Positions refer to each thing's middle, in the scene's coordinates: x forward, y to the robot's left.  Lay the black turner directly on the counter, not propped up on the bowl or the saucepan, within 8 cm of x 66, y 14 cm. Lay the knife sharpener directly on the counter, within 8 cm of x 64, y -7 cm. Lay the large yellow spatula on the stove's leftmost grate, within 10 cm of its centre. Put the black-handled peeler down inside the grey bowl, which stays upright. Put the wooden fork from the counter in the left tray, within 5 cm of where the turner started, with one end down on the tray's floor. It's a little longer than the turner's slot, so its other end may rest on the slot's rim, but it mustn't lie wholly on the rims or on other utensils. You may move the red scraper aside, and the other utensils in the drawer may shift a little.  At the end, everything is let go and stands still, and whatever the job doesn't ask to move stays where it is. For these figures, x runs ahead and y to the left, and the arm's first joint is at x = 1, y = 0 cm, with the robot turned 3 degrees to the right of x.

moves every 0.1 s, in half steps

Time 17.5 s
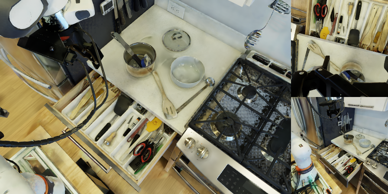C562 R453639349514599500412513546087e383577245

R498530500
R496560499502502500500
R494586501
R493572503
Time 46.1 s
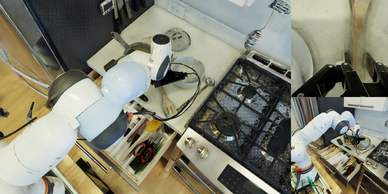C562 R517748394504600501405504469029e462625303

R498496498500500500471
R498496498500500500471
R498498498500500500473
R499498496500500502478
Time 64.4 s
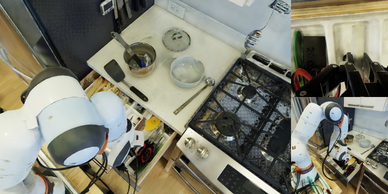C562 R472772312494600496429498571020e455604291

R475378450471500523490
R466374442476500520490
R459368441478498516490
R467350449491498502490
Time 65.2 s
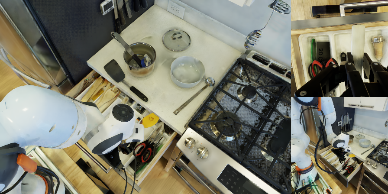C562 R468741308487599494430496571020e428580273

R489380461506498481490
R490412466499498485490
R487448475496498491490
R485474483
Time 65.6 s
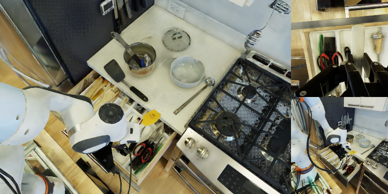C562 R469728304496600497429499571020e404575272

R486486489
R487490493
R491490496
R494490499
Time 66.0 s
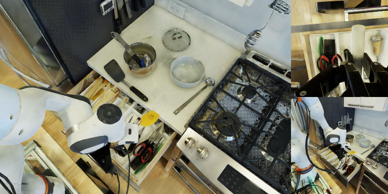C562 R467727303495600496429499571020e402575272

R498492500
R500496498
hold
hold
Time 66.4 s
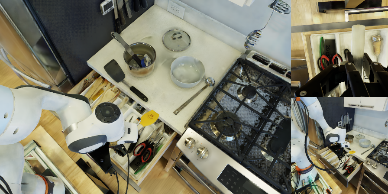C562 R467726303496600496429500571020e399574272

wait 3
R528502514502506500490
R556500527502510500490
R582500541504514499490
R572506537504512501490
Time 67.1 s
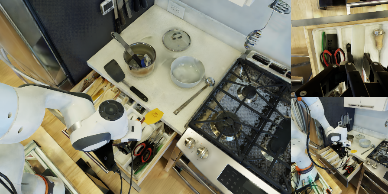C562 R472724305497600497431500572020e402575272

R578512540504514503490
R582516541503516505490
R593514547503518505490
R574514537503516505490
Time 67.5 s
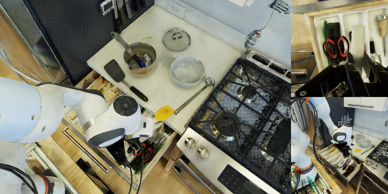C562 R483724311498600499435499576020e412576272

R578516540503516505490
R582516541501516504490
R593514547502516502490
R576514537502514502490
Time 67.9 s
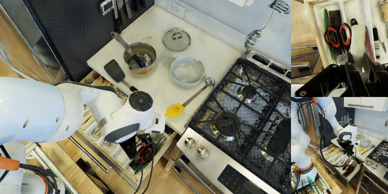C562 R493723316498600501439498580020e421578272

R578516538502516502490
R582516541501518504490
R593516547502518502490
R574516539502514502490
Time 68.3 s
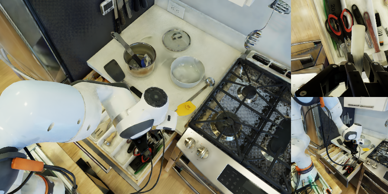C562 R503723321498600503445496583020e430580272

R577518542502516502490
R579520542502516502490
R590518548502518502490
R574518539500514502490
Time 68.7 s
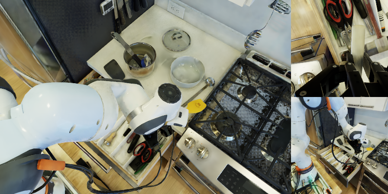C562 R514723326498600506450494586020e437584273

R580520540500514502490
R583520543500516502490
R595520547502518502490
R576520537500514502490
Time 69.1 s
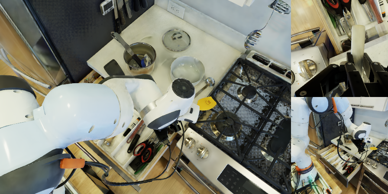C562 R524722331498600507455492589020e444588274

R580522538500516502490
R584524539500518502490
R595522545500520500490
R579522536500516500490
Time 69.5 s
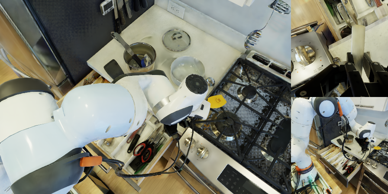C562 R534722336499600510461491592020e450593276

R582524537500516500490
R586526537500516502490
R595524543500518502490
R579526534498516502490
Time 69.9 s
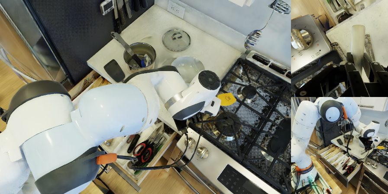C562 R544721342499599512466489594020e456599279

R582528537498516500490
R588528538498516500490
R598526542498518500490
R581528532498516500490
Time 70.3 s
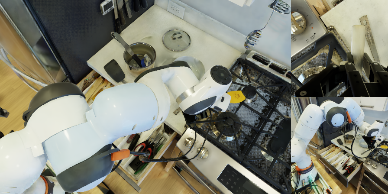C562 R554721347500599513471488595020e461607282

R585532535498518500490
R591534536500518502490
R597534537500520502490
R597546537500518500490
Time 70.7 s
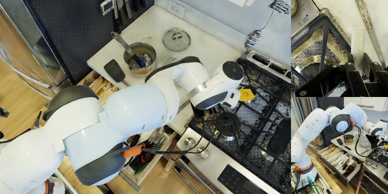C562 R564720352501599514477486596020e467616285

R589556534498518500490
R576564529498516500490
R559558520498512500490
R547560511498510500490
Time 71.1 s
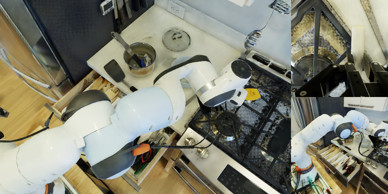C562 R572724357501599515480485597020e471628289

R536558503496510499490
R529556500496508499490
R525554497496508499490
R521550496494508499490
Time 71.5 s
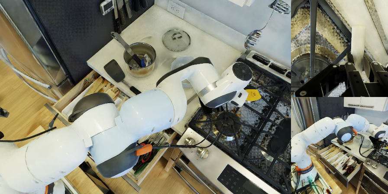C562 R575728358501599516481484597020e472634291

R520548494494508499490
R520548494494506501490
R518548493494506501490
R518544491494506499490
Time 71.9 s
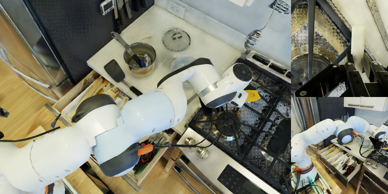C562 R575731359501599516481484597020e473638292

R516540489494506499490
R514534489494506499490
R513530486494506499490
R513530486494506499490
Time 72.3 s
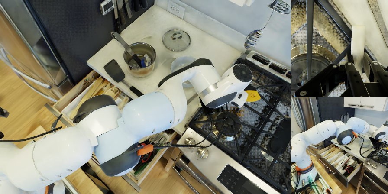C562 R576732359501599516481484597020e473640292

R511530486494506499515
R508528489494506499515
R507522493496506499515
R504512499498504500508
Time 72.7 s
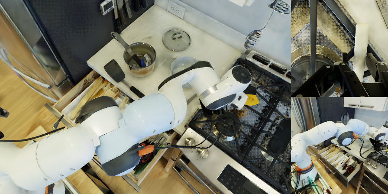C562 R577735357502599514483487598035e474643293

hold
hold
R498496498
R496496497
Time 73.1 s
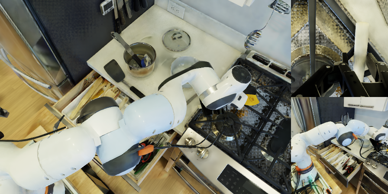C562 R578736358502599514484487598035e474644293

R496498497
R496498497
R496498497
R496498497
R496498497
R496498497
R496498497
R496498497
R496498497
R496498497
R496498497
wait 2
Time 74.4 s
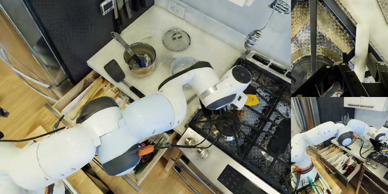C562 R577736357502599513484487598035e474643293

hold
hold
hold
hold
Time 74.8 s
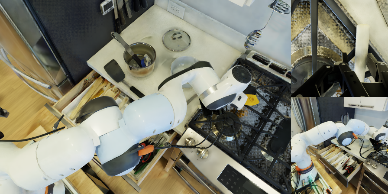C562 R577735357501599513484487598035e474643293

R502502502
R502502502
R504500503
R504500503
R504500503
R504500503
R504500503
R504500503
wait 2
R492460509
R483418515500498498500
R460412529499482496500
R433422538495466493500
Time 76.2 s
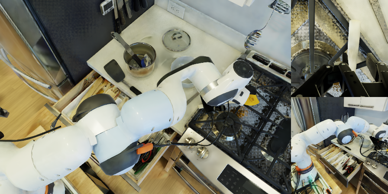C562 R577727360504599514481487597035e472637293

R411450546491456492500
R400474543489452492500
R410490531489460492500
R411494529491462492500
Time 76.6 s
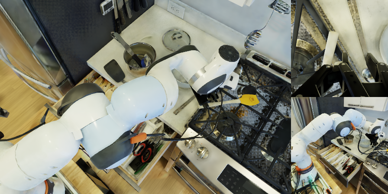C562 R566722368505599513462490592035e468625294

R411490527491462492500
R411488529491460492500
R408482533490454490500
R407480537490450488500
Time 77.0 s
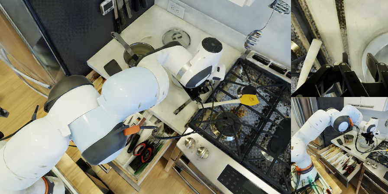C562 R554721375507599511445494583035e463618295

R407480539489446486500
R404480540489446486500
R428484526492458488500
R428484526492460488500
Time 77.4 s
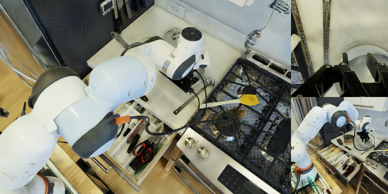C562 R542719382510599509428501569035e458611297

R428484526492458488500
R438486524494462491500
R431484531492460490500
R426482536492456488500
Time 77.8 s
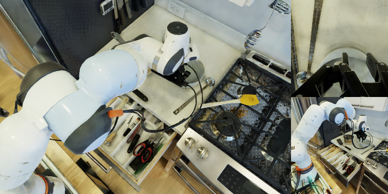C562 R534718386512599508418505557035e455608297

R437482532494462489500
R430482535494458489500
R428480537493454486500
R444482528494462489500
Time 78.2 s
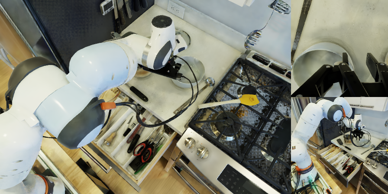C562 R523716393516598509408511538035e451604299

R437482530492460488500
R434482536492454488500
R424480542493452486500
R417478549494454487500
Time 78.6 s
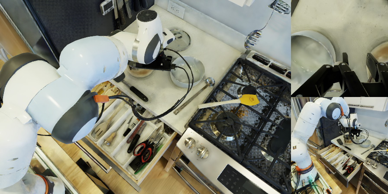C562 R513715399519598509403517519035e447602300

R417478547494458489500
R420478545494458489500
R427478541494458489500
R438480537494462489500
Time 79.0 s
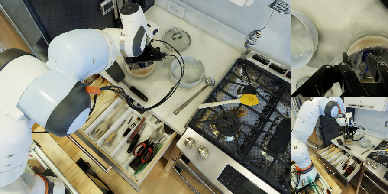C562 R501713407521597510402521500035e443600302

R458484524496472491500
R466486520496474491500
R472486517498476491500
R474488517498478491500
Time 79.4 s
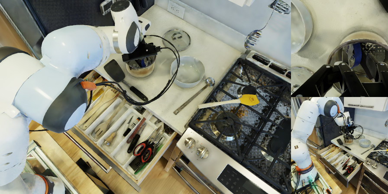C562 R496712410523597511403524489035e441599303

R474486517497480493500
R477488516497482493500
R479486514497484493500
R481488513497484493500
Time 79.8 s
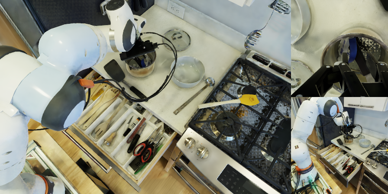C562 R492712412524597511405525482035e440599304

R481488513497486495500
R482488511499486496500
R486488507499488496500
R493488505499492496500
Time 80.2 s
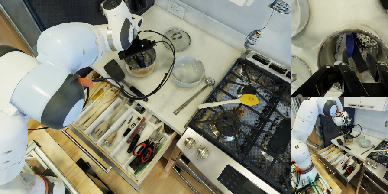C562 R490711413524596512406526479035e439599304

R495490503499494496500
R498490502499494496500
R498490502499494496500
R498490502499494496500
R498490502
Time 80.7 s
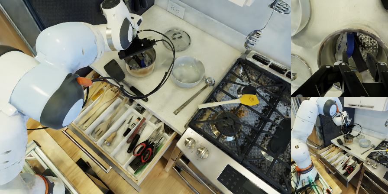C562 R490711413525596512406527477035e439598304

R498494502
hold
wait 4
R508530502
R515558505
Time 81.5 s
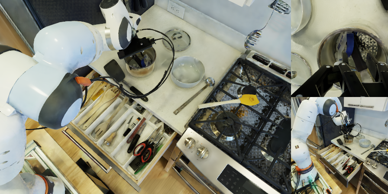C562 R490711413525596512407528475035e438598304

R517562507
R523582517
R526594523
R523578527
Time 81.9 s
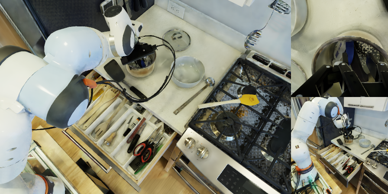C562 R492720412525596511408527473035e441602307

R524576531504506501500
R524572533504506501500
R524562533504506499500
R522554531504506499500
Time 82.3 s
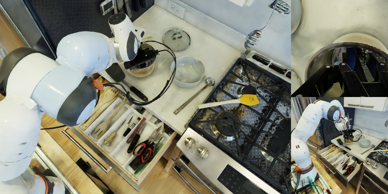C562 R494729413524596511407527473035e444607310

R517538528504506499500
R513526525504506499500
R510524522504506501500
R508524520504506501500
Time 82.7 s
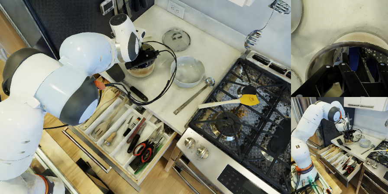C562 R495730414525596511408527473035e444609311

R509524518504506501500
R507524518504506501500
R505524515502506500465
R504522511502504500465
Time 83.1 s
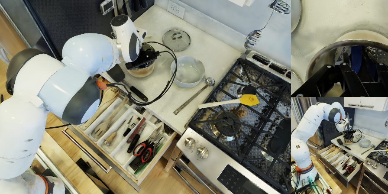C562 R495731415525596512407527475033e445610312

R503510507500502500468
R504496503500500500478
R502492498500500500483
R500492498500500500483
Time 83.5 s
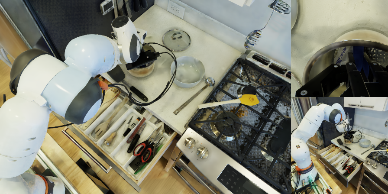C562 R496734417525596512407527476017e446612313

R500492498500500500483
R500492498
R500492498
R500492498
R501492496
R491480492
R483466491
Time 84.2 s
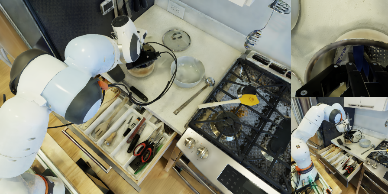C562 R496733417525596513407527476017e445612313

R474438485
R464416477
R463388468
R465370460
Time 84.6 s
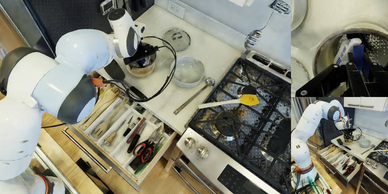C562 R494722418526595514407529477017e442606310

R470356455
R473350452493498503490
R476394457493496503490
R479440463493496503490
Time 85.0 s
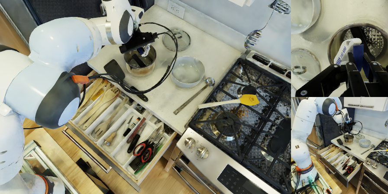C562 R493701416527595514407530479017e437597304

R480484468495496505490
R481508474495496505490
R484512478495494505490
R485508483497494506490
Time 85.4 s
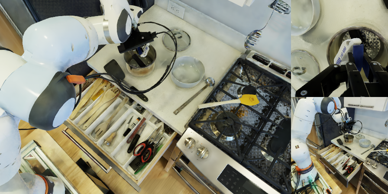C562 R492701414527595512407529478018e436595302

R488500487499496504490
R494496491
R497492495
R496494497
